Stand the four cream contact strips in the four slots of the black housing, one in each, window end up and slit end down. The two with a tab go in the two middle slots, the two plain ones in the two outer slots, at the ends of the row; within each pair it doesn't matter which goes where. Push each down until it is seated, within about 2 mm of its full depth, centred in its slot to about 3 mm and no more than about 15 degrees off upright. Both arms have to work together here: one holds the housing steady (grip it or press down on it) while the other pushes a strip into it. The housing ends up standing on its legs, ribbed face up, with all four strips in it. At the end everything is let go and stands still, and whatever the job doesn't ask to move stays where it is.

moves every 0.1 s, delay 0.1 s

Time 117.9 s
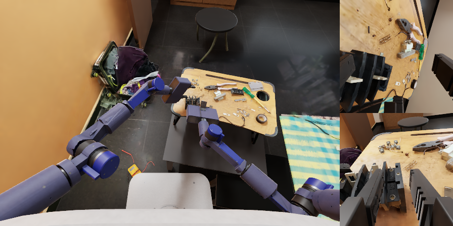C559 R544680379506539592598516487022e602639252 L530677394573556538550417525069e440610290 E500560

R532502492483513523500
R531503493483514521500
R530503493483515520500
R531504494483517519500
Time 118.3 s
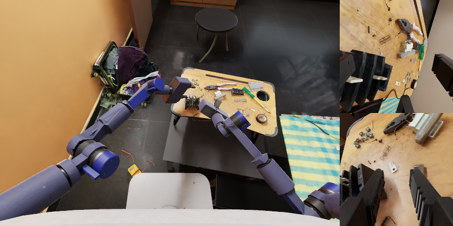C559 R559682374505566575580543457022e609639252 L530677394573556538550417525069e440610290 E500560

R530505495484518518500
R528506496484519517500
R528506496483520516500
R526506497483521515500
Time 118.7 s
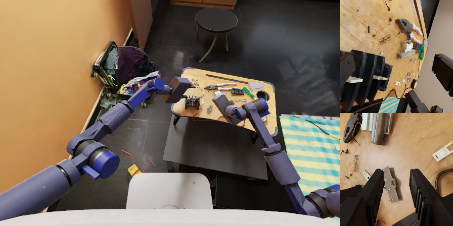C559 R573685372504584554551545426022e608638256 L530677394573556538550417525069e440610290 E500560

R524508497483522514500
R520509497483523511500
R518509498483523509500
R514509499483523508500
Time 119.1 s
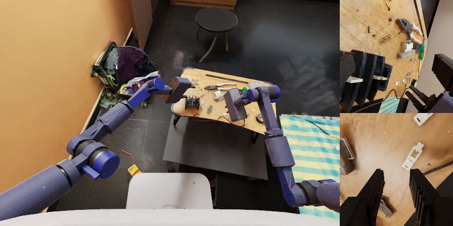C559 R581688371503595532518531407022e601636265 L530677394573556538550417525069e440610290 E500560

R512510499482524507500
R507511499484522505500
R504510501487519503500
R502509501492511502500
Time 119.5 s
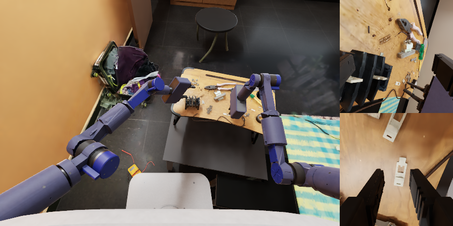C559 R586693370500600507482507402022e594630278 L530677394573556538550417525069e440610290 E500560

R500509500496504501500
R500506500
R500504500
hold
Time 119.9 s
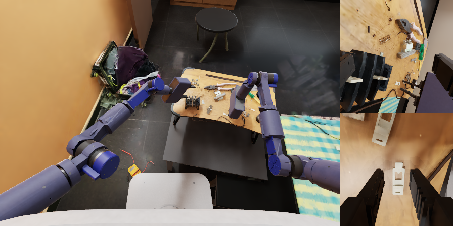C559 R586697370499600500475500403022e592627283 L530677394573556538550417525069e440610290 E500560

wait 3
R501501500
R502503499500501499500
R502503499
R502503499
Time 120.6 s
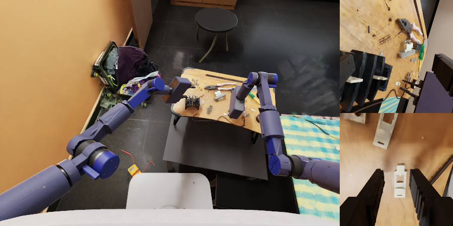C559 R586697370500600501474500403022e592627283 L530677394573556538550417525069e440610290 E500560

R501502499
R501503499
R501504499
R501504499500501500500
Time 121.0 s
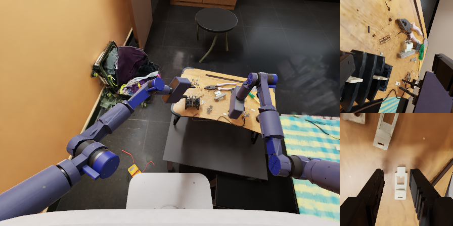C559 R586698370500600501474501403022e592627283 L530677394573556538550417525069e440610290 E500560

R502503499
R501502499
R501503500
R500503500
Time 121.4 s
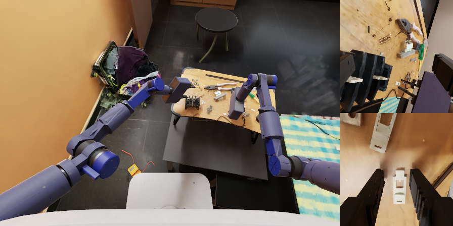C559 R587699370500600501474501404022e592627282 L530677394573556538550417525069e440610290 E500560

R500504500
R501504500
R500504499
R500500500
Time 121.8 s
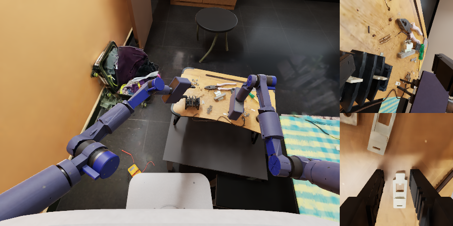C559 R587700370500600501473501404022e592627282 L530677394573556538550417525069e440610290 E500560

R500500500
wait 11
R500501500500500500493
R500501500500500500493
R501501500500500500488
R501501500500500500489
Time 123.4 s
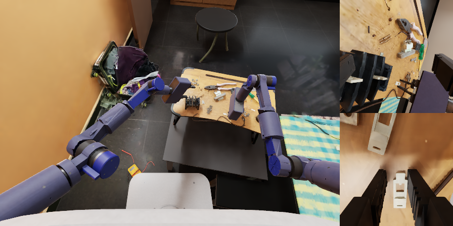C559 R587700370500600501473501404011e592627282 L530677394573556538550417525069e440610290 E500560

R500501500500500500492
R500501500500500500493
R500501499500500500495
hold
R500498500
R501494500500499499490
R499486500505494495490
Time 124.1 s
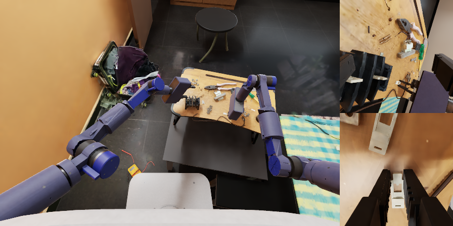C559 R587700370500600501473501404011e592628281 L530677394573556538550417525069e440610290 E500560

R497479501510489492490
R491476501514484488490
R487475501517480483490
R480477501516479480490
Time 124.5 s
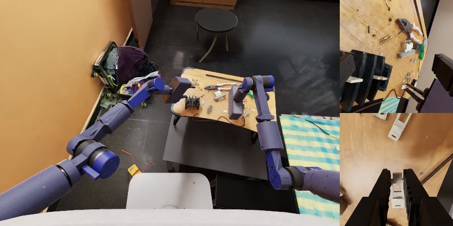C559 R584690370514597519494520402011e592632273 L530677394573556538550417525069e440610290 E500560

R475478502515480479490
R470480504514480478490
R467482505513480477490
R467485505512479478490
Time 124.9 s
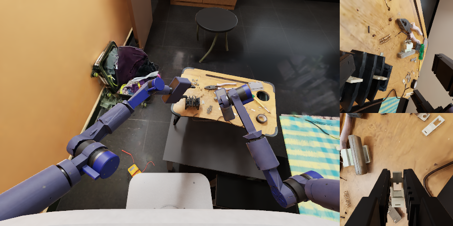C559 R572680373536578551538538416011e594636264 L530677394573556538550417525069e440610290 E500560

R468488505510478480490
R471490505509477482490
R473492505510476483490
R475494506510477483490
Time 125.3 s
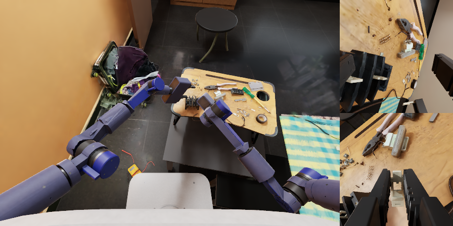C559 R558675375533558575574533442011e597637261 L530677394573556538550417525069e440610290 E500560

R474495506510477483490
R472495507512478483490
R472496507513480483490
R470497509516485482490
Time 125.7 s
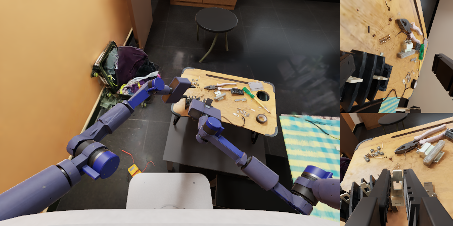C559 R545673378517536591595518475011e601636261 L530677394573556538550417525069e440610290 E500560

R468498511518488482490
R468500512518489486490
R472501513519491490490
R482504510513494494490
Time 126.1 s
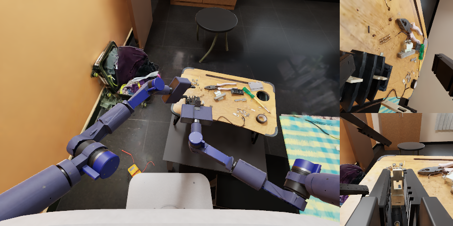C559 R535673382509510599600503491011e597635264 L530677394573556538550417525069e440610290 E500560

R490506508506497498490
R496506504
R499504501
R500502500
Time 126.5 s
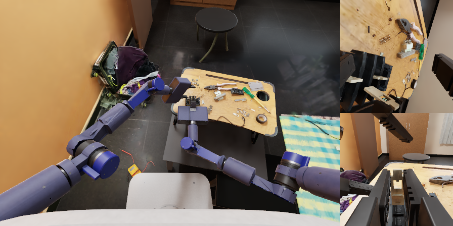C559 R531676385505501600600500495011e590633268 L530677394573556538550417525069e440610290 E500560

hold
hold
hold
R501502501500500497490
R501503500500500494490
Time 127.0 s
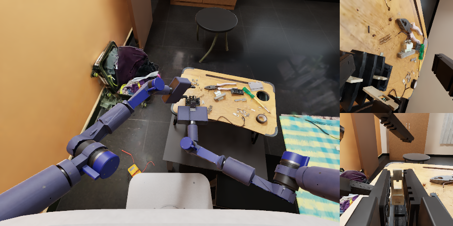C559 R531676385504500600600499496011e589633269 L530677394573556538550417525069e440610290 E500560

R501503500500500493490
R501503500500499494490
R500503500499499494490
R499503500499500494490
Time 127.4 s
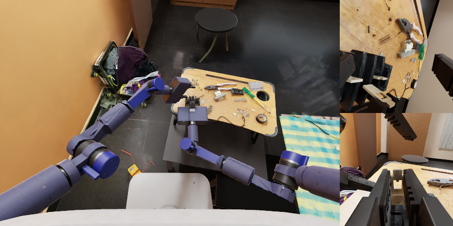C559 R531677385504500600599490496011e589632269 L530677394573556538550417525069e440610290 E500560

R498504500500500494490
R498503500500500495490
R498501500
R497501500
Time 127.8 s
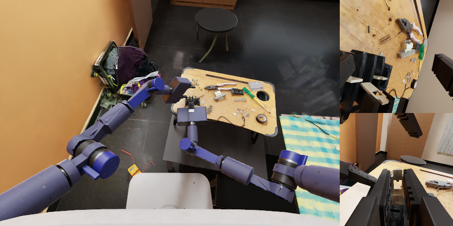C559 R530678385503500600598482497011e588632269 L530677394573556538550417525069e440610290 E500560

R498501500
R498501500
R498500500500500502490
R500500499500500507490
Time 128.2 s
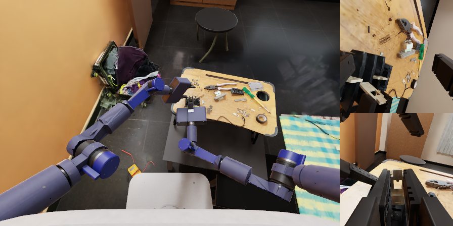C559 R530679385504500600598482496011e587632270 L530677394573556538550417525069e440610290 E500560

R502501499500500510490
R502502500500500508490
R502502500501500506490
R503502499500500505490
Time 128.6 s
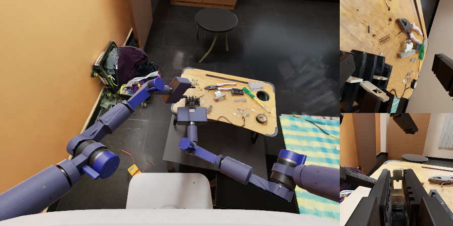C559 R531679385505500600600494495011e587632270 L530677394573556538550417525069e440610290 E500560

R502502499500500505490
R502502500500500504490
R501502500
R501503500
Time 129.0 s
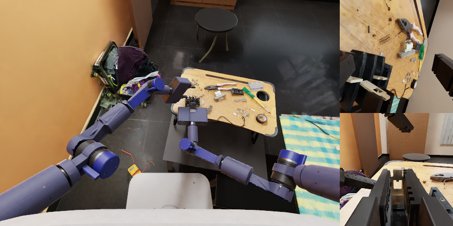C559 R531679385504500600600500496011e587632270 L530677394573556538550417525069e440610290 E500560

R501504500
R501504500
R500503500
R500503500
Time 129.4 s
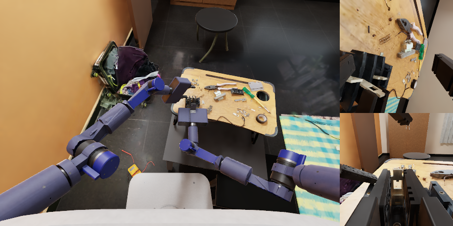C559 R532681385504500600600501496011e587632270 L530677394573556538550417525069e440610290 E500560

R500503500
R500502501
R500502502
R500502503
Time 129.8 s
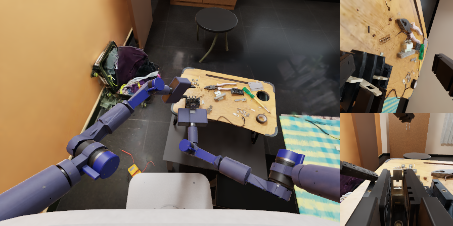C559 R531682385504500600600500496011e585631270 L530677394573556538550417525069e440610290 E500560

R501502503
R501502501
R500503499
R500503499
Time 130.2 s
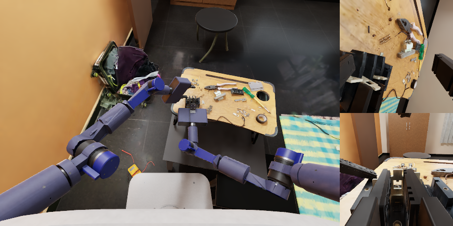C559 R532683386504500600600500496011e584631271 L530677394573556538550417525069e440610290 E500560

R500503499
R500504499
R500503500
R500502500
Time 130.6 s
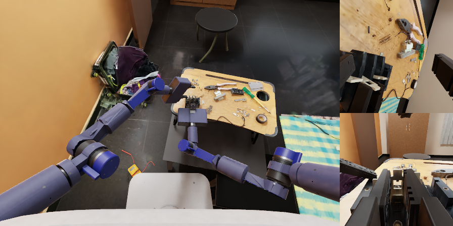C559 R532683386504499600600501496011e583630271 L530677394573556539550417525069e440610290 E500560

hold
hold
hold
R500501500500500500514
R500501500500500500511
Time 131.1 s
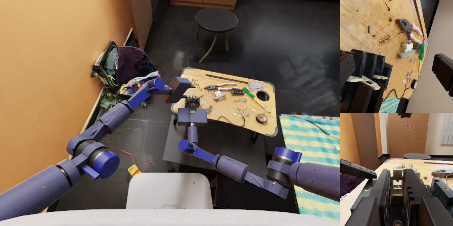C559 R532683386504499600600501496013e583630271 L530677394573556539550417525069e440610290 E500560

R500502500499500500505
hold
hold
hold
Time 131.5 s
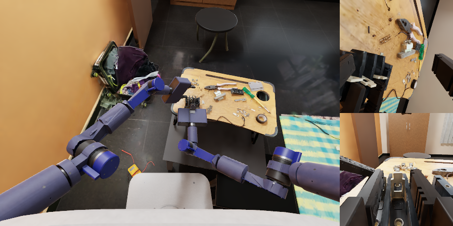C559 R531683386504500600600501496022e583630271 L530677394573556539550417525069e440610290 E500560

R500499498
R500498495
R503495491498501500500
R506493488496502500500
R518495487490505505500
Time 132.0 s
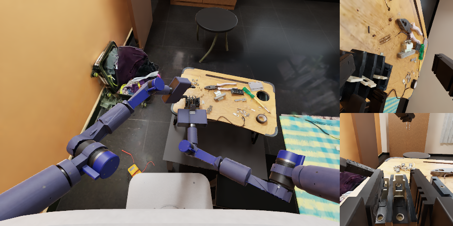C559 R531681383505502600600500495022e588632268 L530677394573556538550417525069e440610290 E500560

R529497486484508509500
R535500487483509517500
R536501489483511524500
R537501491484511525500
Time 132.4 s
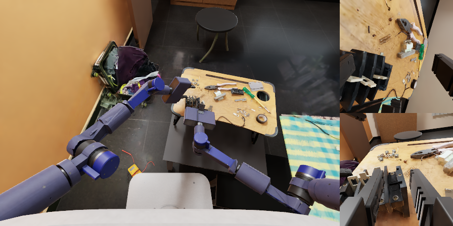C559 R545680377514530594596520479022e602637258 L530677394573556538550417525069e440610290 E500560

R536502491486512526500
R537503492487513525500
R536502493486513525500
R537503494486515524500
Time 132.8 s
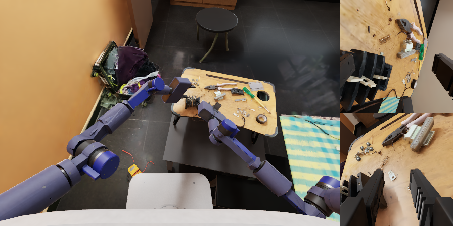C559 R561681374514555582575548455022e612638254 L530677394573556538550417525069e440610290 E500560

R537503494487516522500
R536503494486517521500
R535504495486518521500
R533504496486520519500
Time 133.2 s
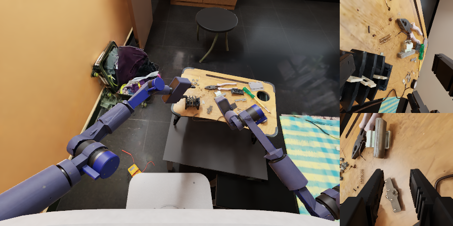C559 R576683371511576564542555428022e617638254 L530677394573556538550417525069e440610290 E500560

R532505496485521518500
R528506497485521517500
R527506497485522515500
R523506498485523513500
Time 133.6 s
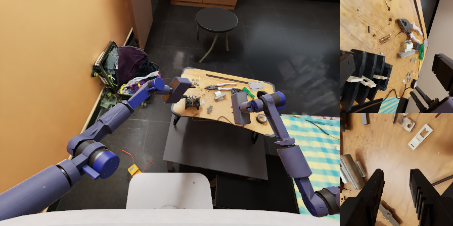C559 R590686369508591541502541409022e615637260 L530677394573556538550417525069e440610290 E500560

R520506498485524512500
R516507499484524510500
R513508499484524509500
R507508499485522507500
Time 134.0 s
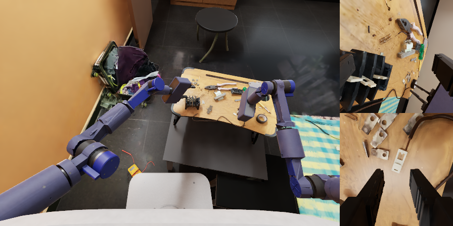C559 R598690368503599515462515409022e607633271 L530677394573556538550417525069e440610290 E500560

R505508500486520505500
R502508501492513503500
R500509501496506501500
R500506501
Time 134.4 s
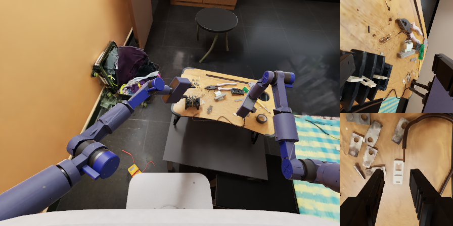C559 R599693368500600501444501417022e603629280 L530677394573556538550417525069e440610290 E500560

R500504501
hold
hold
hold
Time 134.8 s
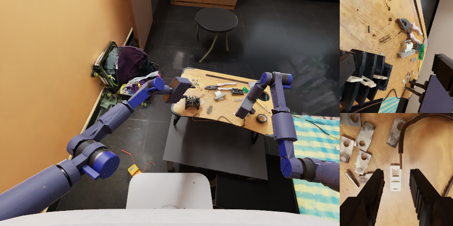C559 R599695368500600500443500418022e602629281 L530677394573556538550417525069e440610290 E500560

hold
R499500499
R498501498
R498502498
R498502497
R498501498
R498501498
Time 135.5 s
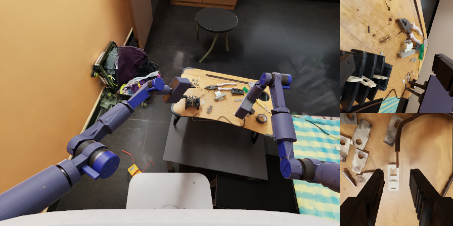C559 R598695367500600500442500418022e602629280 L530677394573556538550417525069e440610290 E500560

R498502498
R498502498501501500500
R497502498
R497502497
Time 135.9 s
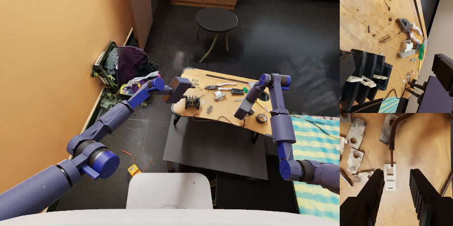C559 R597696367500600501442501419022e601629279 L530677394573556538550417525069e440610290 E500560

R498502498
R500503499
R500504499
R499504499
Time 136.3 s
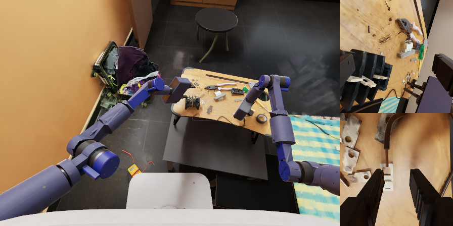C559 R597697366500600501442501419022e601630279 L530677394573556538550417525069e440610290 E500560

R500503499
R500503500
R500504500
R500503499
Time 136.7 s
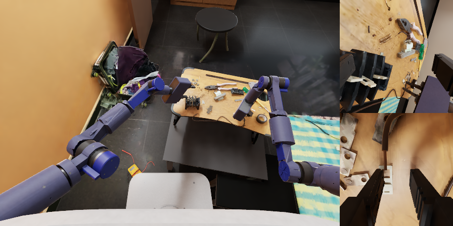C559 R597698366500600501442501419022e601630278 L530677394573556538550417525069e440610290 E500560

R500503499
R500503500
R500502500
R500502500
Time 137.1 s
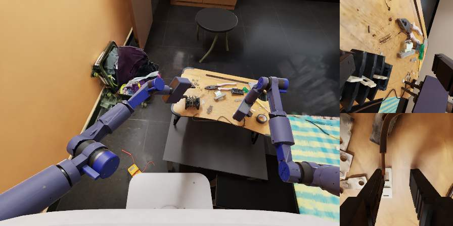C559 R597699366500600501442501419022e600630278 L530677394573556538550417525069e440610290 E500560

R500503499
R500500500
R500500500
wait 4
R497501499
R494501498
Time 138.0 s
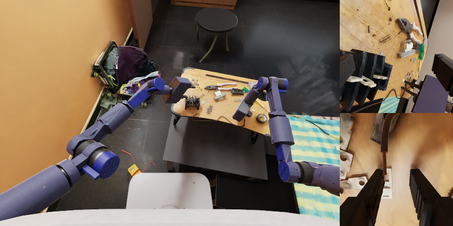C559 R597699366500600502441501419022e600630278 L530677394573556538550417525069e440610290 E500560

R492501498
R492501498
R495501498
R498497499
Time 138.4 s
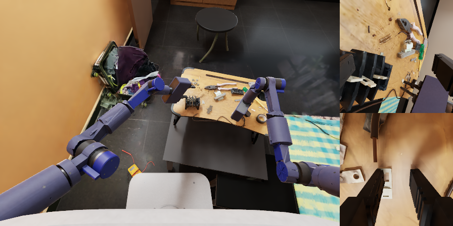C559 R595700367501600502441502419022e599630278 L530677394573556538550417525069e440610290 E500560

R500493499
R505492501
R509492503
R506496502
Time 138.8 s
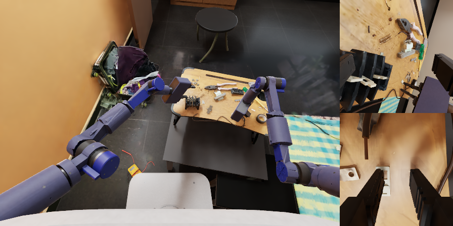C559 R595698365500600501442501419022e599630278 L530677394573556538550417525069e440610290 E500560

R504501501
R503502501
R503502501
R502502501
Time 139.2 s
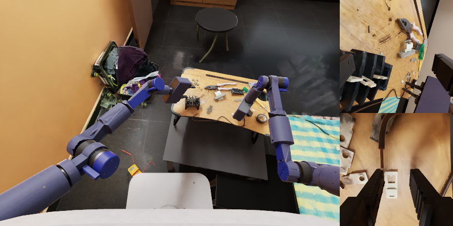C559 R596698366500600501442501419022e600630279 L530677394573556538550417525069e440610290 E500560

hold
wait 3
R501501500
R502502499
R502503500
